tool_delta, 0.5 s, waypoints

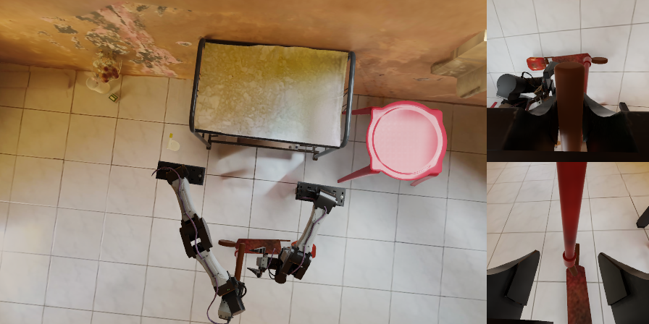R 5 1818 -387, -98 18 9, 10 9 99, 87. L -55 1577 -456, 9 89 -44, -97 18 17, 26. Camera 1546, -2 100 6, 100 2 0

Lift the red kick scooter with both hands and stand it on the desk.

R531504581496520499500 L498498498500500504474
